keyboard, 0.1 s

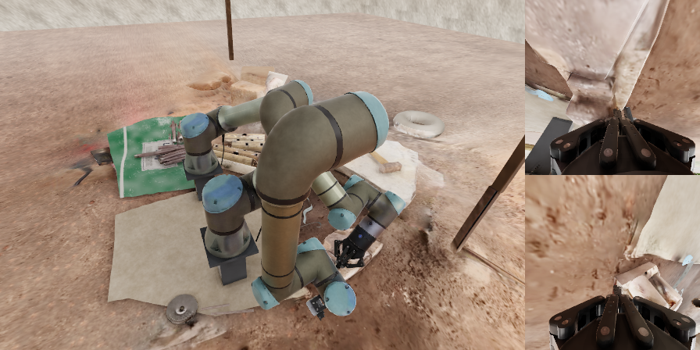R 235 881 510, 16 82 55, -52 -41 75, 0. L 260 840 564, -57 74 -35, 62 11 -78, 0. Camera 732, 0 60 80, 100 0 0

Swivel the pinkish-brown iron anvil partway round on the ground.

R> d2 f1 s3 L> d2 s2 x1
